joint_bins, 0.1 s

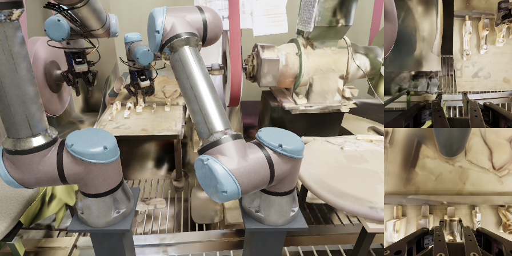R joints 116 -40 62 -116 -93 -153, 672 237 46, 9 0 -100, 0 -100 0, 28. L joints 97 -88 111 -115 -90 -172, 459 421 172, 1 0 -100, -1 -100 0, 40. Camera -564 -15 565, 88 0 -48, 0 -100 -1

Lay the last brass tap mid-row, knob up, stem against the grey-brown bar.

128 128 128 128 128 128 0 128 128 128 128 128 128 118
